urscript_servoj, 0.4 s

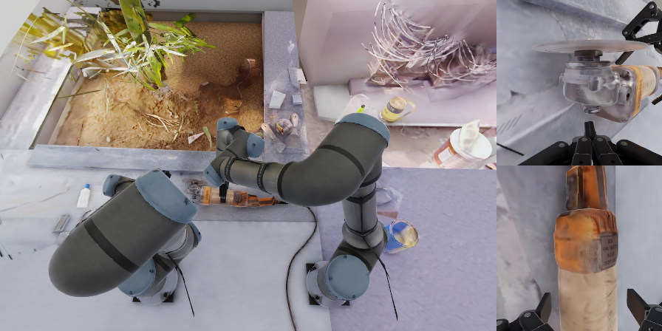R joints -39 -117 -104 -68 118 138, 317 81 38, -56 6 -83, -83 2 56, 88. L joints -41 -80 -153 -72 59 67, 283 213 37, 7 -70 -71, -18 -71 68, 1. Camera -91 -8 1026, 49 -1 -87, 2 -100 2
servoj([-0.6725, -2.0447, -1.8194, -1.1955, 2.0665, 2.4066]) # right
rq_move(0) # right
servoj([-0.7210, -1.3924, -2.6667, -1.2491, 1.0242, 1.1716]) # left
rq_move(253) # left

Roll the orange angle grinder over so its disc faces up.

servoj([-0.6702, -2.0437, -1.8264, -1.1878, 2.0670, 2.4090]) # right
rq_move(120) # right
servoj([-0.7270, -1.3972, -2.6692, -1.2400, 1.0203, 1.1666]) # left
rq_move(255) # left
